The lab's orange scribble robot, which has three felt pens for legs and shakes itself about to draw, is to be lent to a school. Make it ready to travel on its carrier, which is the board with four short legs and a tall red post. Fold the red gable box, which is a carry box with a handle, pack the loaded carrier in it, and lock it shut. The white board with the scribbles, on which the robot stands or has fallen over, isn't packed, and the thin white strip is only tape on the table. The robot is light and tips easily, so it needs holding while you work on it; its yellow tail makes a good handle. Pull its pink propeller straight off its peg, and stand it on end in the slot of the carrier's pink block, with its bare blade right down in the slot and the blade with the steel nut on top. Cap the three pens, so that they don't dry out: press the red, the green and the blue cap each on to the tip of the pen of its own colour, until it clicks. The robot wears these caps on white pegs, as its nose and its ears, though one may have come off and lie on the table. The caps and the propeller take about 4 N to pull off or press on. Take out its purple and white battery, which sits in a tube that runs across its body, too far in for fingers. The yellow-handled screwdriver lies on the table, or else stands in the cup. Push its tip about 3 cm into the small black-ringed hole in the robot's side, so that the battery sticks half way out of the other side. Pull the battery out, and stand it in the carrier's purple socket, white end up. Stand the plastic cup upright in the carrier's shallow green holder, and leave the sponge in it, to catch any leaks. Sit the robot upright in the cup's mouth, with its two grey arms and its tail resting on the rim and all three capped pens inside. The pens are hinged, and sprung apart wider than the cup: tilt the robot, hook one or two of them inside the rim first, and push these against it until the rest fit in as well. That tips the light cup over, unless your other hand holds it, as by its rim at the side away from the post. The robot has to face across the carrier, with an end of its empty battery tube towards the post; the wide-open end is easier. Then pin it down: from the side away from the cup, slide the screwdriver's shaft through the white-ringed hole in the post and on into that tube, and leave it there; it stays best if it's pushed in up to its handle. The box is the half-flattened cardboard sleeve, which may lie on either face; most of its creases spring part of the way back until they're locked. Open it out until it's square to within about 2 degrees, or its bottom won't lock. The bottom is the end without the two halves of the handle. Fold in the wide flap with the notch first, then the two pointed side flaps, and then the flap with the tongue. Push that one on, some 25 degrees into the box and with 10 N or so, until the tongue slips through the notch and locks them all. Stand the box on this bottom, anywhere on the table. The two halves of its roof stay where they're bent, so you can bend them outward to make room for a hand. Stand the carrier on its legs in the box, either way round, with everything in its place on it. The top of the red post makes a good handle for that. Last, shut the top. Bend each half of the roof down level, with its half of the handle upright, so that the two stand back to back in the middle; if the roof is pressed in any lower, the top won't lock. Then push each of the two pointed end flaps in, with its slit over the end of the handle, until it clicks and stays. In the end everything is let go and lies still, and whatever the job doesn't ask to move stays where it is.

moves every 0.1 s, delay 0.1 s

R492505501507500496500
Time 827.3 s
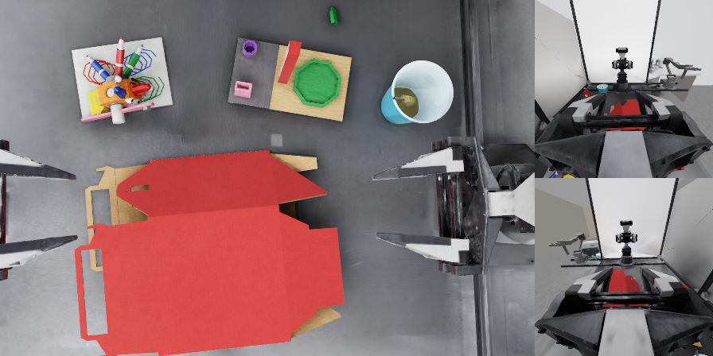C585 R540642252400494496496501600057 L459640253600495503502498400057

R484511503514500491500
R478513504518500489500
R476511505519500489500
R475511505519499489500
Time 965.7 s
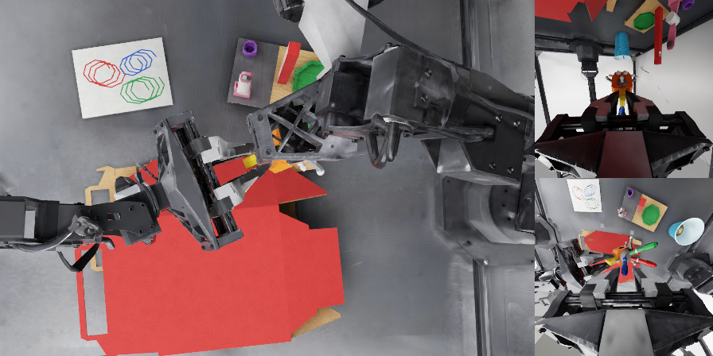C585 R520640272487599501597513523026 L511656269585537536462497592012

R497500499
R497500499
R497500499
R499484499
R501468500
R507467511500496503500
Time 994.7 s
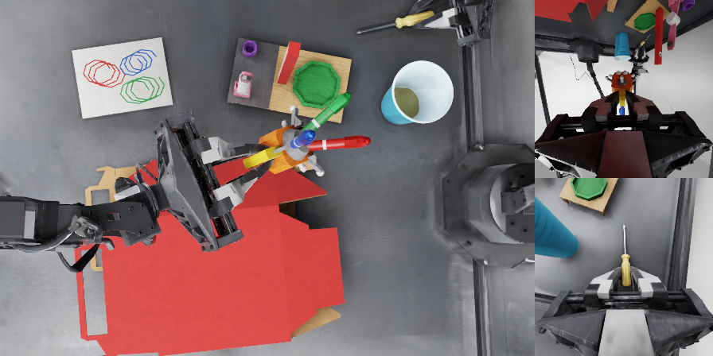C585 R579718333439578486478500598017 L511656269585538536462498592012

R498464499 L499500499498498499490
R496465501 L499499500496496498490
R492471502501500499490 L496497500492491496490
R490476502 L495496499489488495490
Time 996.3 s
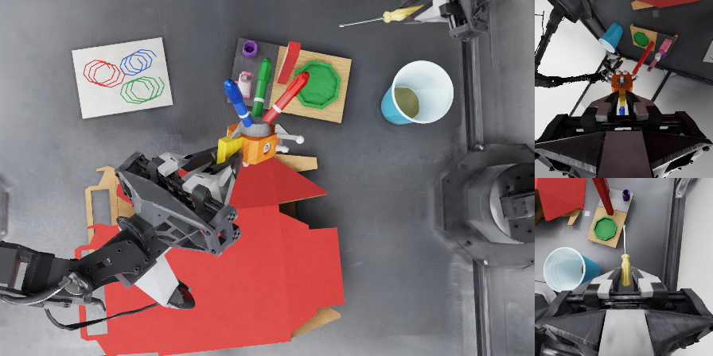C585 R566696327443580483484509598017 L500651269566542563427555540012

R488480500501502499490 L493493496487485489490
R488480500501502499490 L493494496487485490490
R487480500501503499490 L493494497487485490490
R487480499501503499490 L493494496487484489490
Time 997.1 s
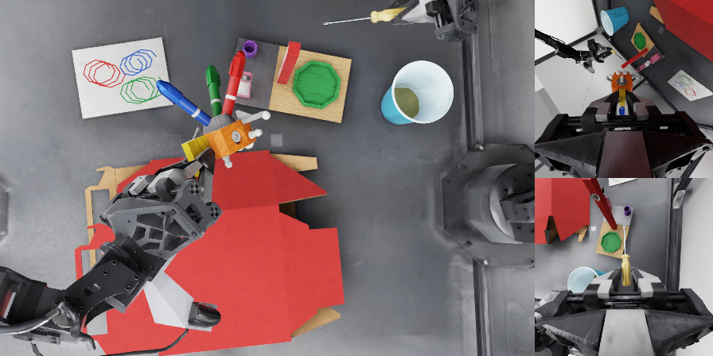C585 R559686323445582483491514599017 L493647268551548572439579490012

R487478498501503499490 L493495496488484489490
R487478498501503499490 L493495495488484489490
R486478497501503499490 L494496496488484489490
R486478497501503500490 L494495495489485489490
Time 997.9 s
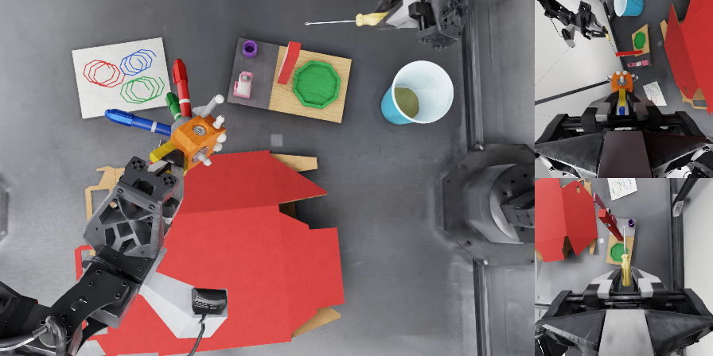C585 R550676317448584484500520598017 L485644267536558573475582448012

R483477494501503500490 L495497496489484488490
R483477493501504500490 L496497495489484489490
R483477492501503500490 L496496496489484489490
R483477492502503501490 L496497496489484489490
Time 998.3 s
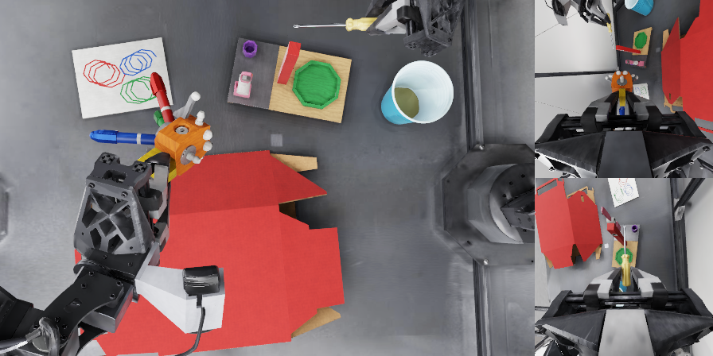C585 R545671313449584484505522597017 L482643266529564571498575434012

R482477490501503501490 L496498498489483489490
R481477490501503501490 L496497497490483489490
R480477489501503502490 L497497499490483489490
R480477488501503502490 L497497499490483489490
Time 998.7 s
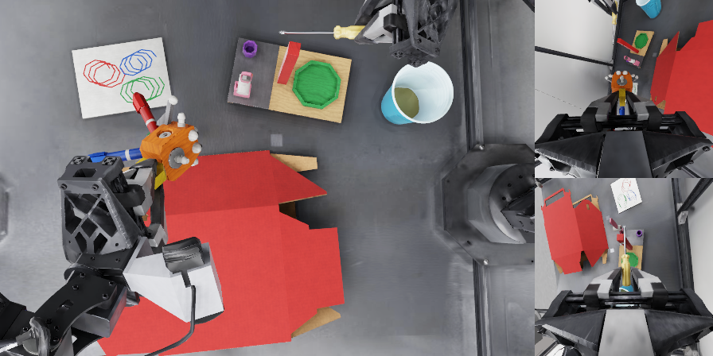C585 R540666309449585484509524597017 L479642264525569568522564426012

R481477487501503502490 L497498500490483490490
R480477486501502502490 L497498500489482490490
R480477486501502502490 L497498500489482490490
R479477484501502503490 L498498500490482490490
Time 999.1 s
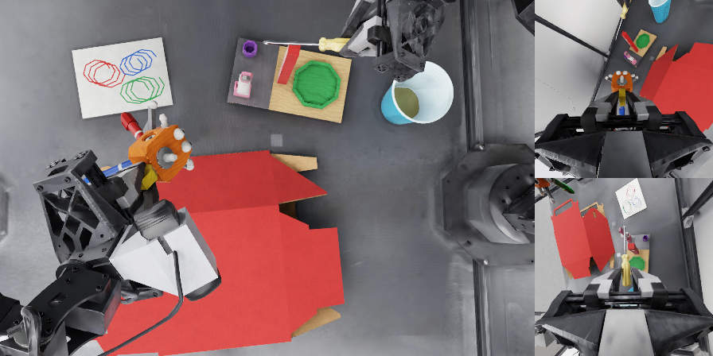C585 R534661303449584483512526596017 L477641263520575562546549426012

R479477482500502503490 L498498500490482490490
R478476481500502503490 L498498500490482490490
R478476480500501503490 L499499500490481490490
R478477479500501504490 L499499500490481491490
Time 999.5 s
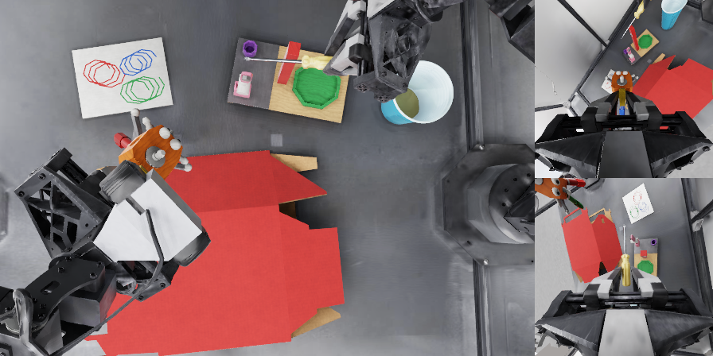C585 R528657295449584482515529594017 L475640262517581556567532433012

R478477477500501504490 L499498500490482491490
R478477476499500504490 L499498500490482491490
R478477474499500504490 L499498500490481491490
R478477473499500504490 L499498500490481491490
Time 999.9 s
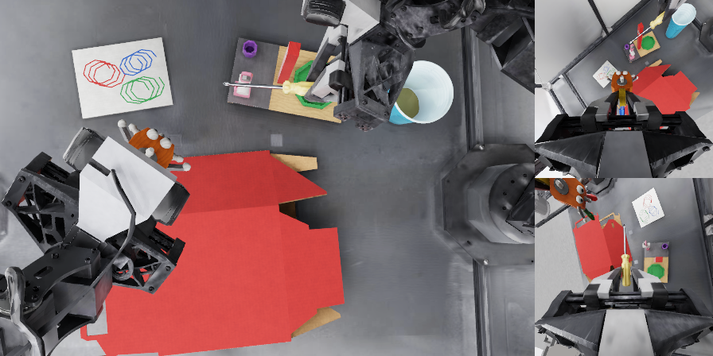C585 R522652286448583479515533593017 L474640261515586549584516447012

R479478472499500504490 L499498500490481492490
R479479471498499504490 L499497499491481492490
R481481472498499504490 L499497500491482493490
R482483475498500504490 L500498500492485494490
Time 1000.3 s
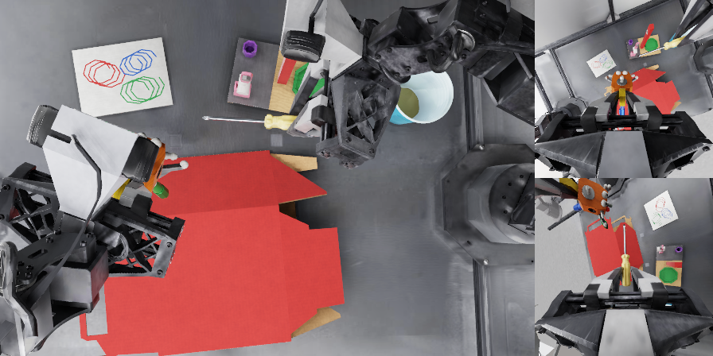C585 R516647275447581475514537592017 L473639261513590541595501468012

R484486479498500503490 L500498501494488495490
R489489489500500503490 L501498501497492497490
R490490492 L501497501497494497490
R490490493500500503490 L501498501497494497490
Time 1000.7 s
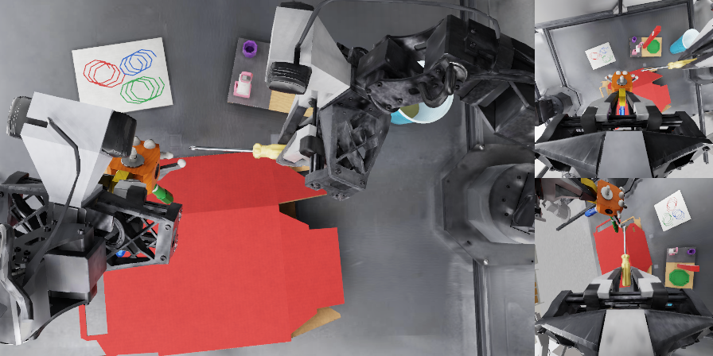C585 R513645267447580472513540591017 L472639260512592537598495481012

R489489491500500503490 L501498502497494497490
R490490493499500503490 L500497502498494497490
R490491494500500503490 L500496502498495497490
R491491495500501503490 L500496502498495497490
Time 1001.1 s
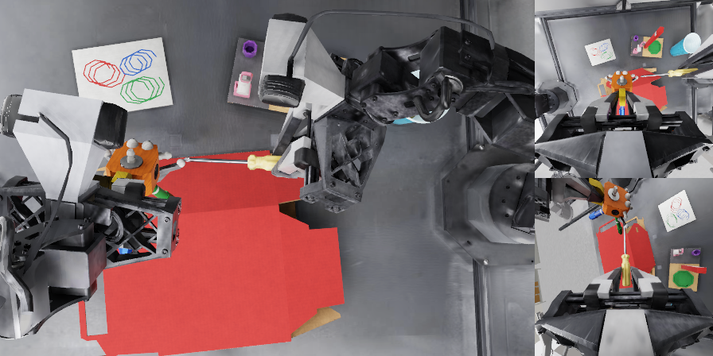C585 R512644264447579471512541590017 L472640260512593534599492487012

R491490494500501503490 L500495502498495497490
R491490494500500503490 L500495502498495497490
R492491497 L501495502499497498490
R493492499501500503490 L501495502
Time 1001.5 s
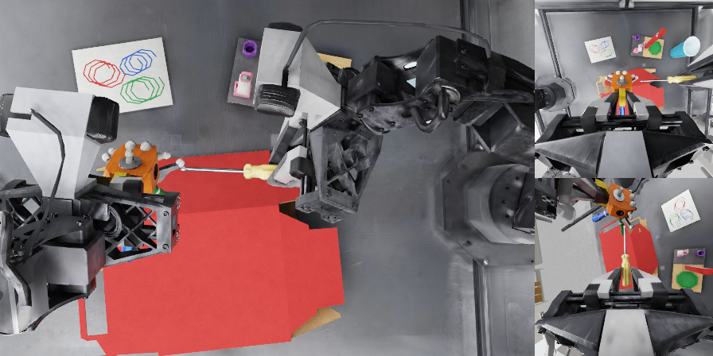C585 R511643261447579470512542590017 L472640260512594533599490492012

R494492501 L500497502
R494492501501501503490 L501497502
R494493501 L501497502
R494493502 L501497502
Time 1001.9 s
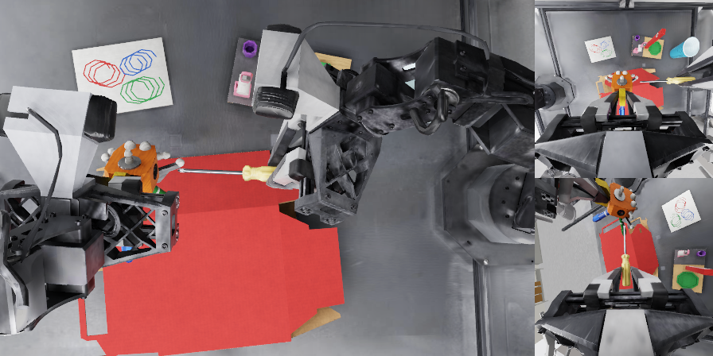C585 R510643261446579470512542590017 L472639260512594533599490493012

R495493501 L501497502
R495493501 L501497502
R495493502 L501498502
R495493502 L501498502
R495493502 L500499502
R496494501 L500499502
R496494501 L500499502
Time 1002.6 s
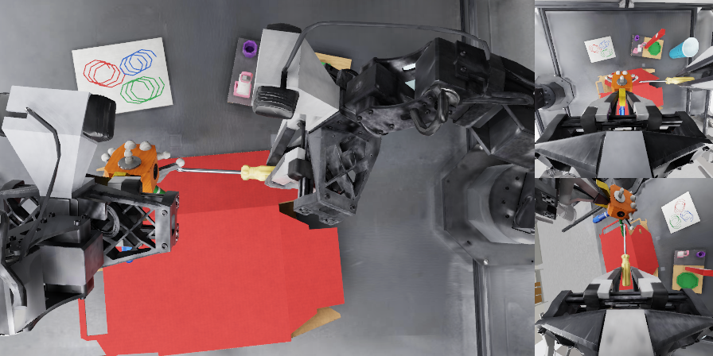C585 R510642261446579470512542590017 L472639260512594533599489493012

R496495501 L500499502
R496495501 L500499502
R497495501 L500499502
R497496501
R498498500 L500499502
R498498500
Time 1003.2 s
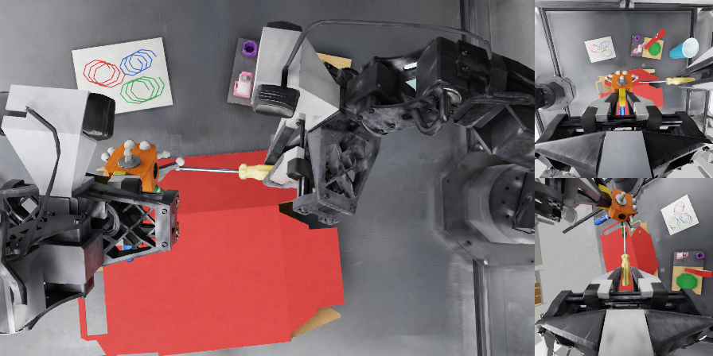C585 R509641261445578471511542590017 L472639260512594533599489493012

R499498500
R499498501
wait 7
R498501499
R496501498500501501490
R495501497
R494502497
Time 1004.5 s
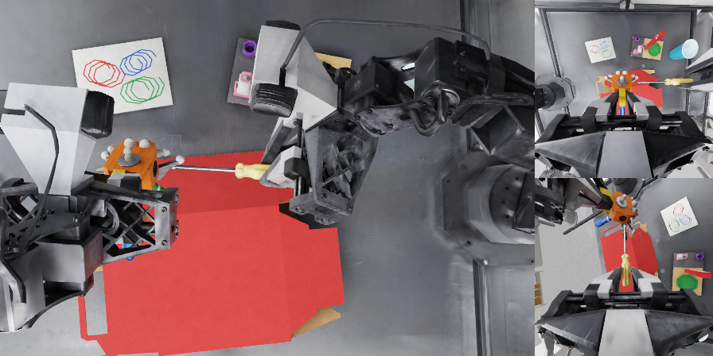C585 R508641261444577471512542590017 L472639260512594533599489493012

R495502497
R495501499
R496500499
R496500499
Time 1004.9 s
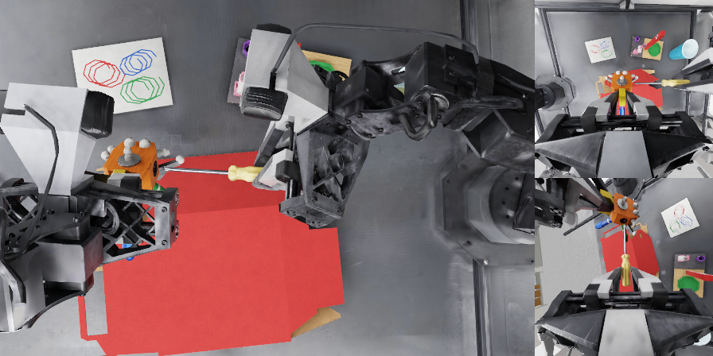C585 R506642261443577471512542590017 L472639260512594533599489493012

R498500499
hold
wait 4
R498500499500500501490
R497500500
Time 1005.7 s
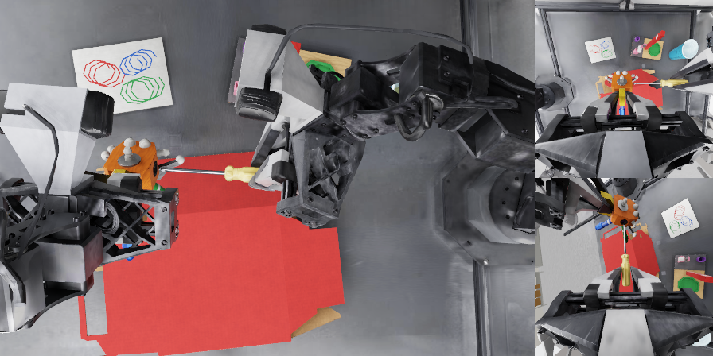C585 R506642261443577471512542590017 L472639260512594533599489493012

R495500500
R495501500
R493500499
R492500500
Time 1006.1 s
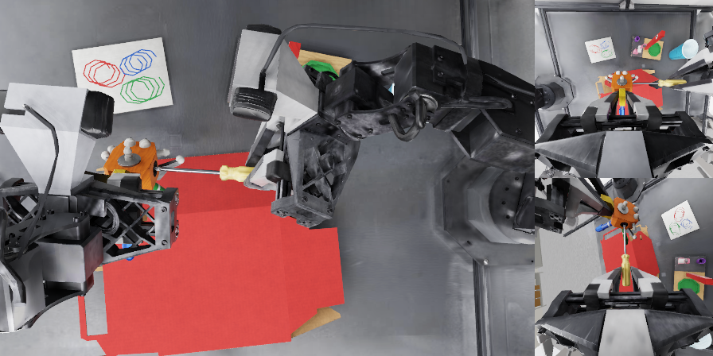C585 R504642261443577472512542590017 L472639260512594533599489493012

R494500500
R494500500
R493501500
R494500500
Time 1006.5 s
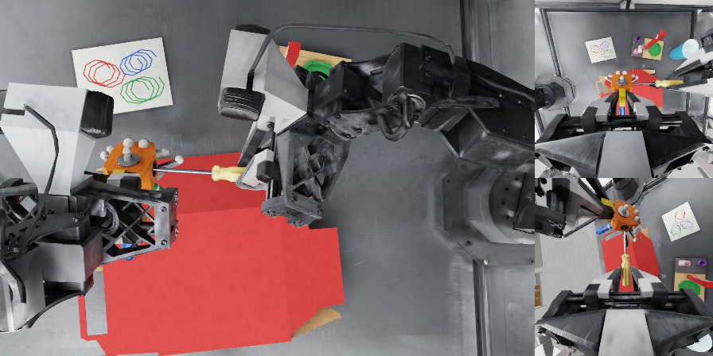C585 R502642261443577471511542590017 L472639260512594533599489494012

R493500500
R492500501
R494500500
R494500500
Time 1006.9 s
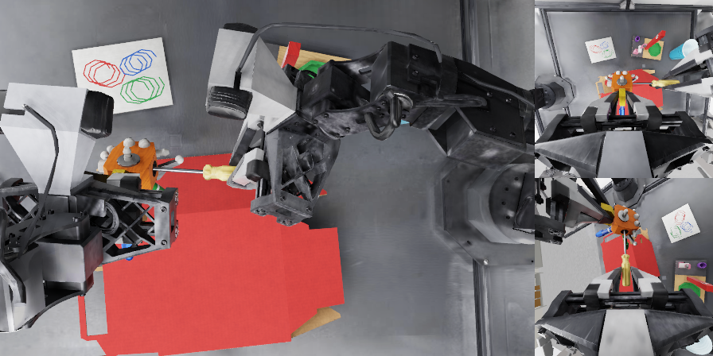C585 R500642261443577471512542590017 L472639260512594533599489494012

R492500500
R494500500
R496499500
hold
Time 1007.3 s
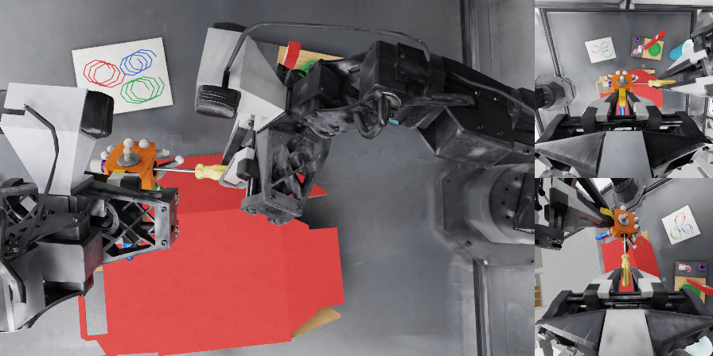C585 R498643261443577471512542590017 L472639260512594533599489493012

hold
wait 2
R510498498
R521497497
R529497498 L499501500
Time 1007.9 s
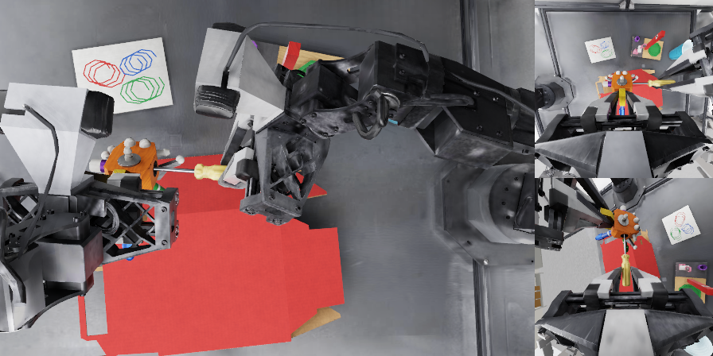C585 R498643261443577471512542590017 L472639260513594533599489493012

R532497499 L498501499
R520511506502507499490 L491507495502502506490
R509524513504513497490 L483513491504505511490
R499535518506518496490 L479516489506509515490
